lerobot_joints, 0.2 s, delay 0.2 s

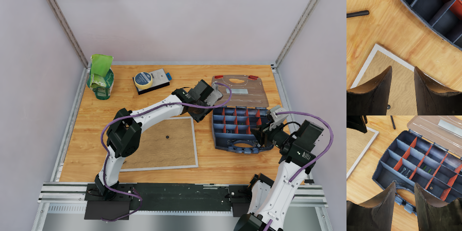R joints -36 38 43 -51 -57 -41, 208 -291 225, 79 47 -40, 51 -86 1, 30. L joints -51 121 104 -40 1 3, 324 -88 120, 32 -43 -84, -81 -59 -1, 30. Camera -155 14 969, 49 2 -87, 1 -100 -2
{"right_j1.pos": -35.5, "right_j2.pos": 37.6, "right_j3.pos": 43.0, "right_j4.pos": -50.8, "right_j5.pos": -57.3, "right_j6.pos": -40.9, "right_grip.pos": 34, "left_j1.pos": -50.7, "left_j2.pos": 121.4, "left_j3.pos": 103.9, "left_j4.pos": -40.1, "left_j5.pos": 0.9, "left_j6.pos": 3.4, "left_grip.pos": 34}

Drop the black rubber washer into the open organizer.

{"right_j1.pos": -35.5, "right_j2.pos": 37.6, "right_j3.pos": 43.0, "right_j4.pos": -50.8, "right_j5.pos": -57.3, "right_j6.pos": -40.9, "right_grip.pos": 34, "left_j1.pos": -47.8, "left_j2.pos": 116.6, "left_j3.pos": 98.7, "left_j4.pos": -53.8, "left_j5.pos": 0.5, "left_j6.pos": 5.8, "left_grip.pos": 35}
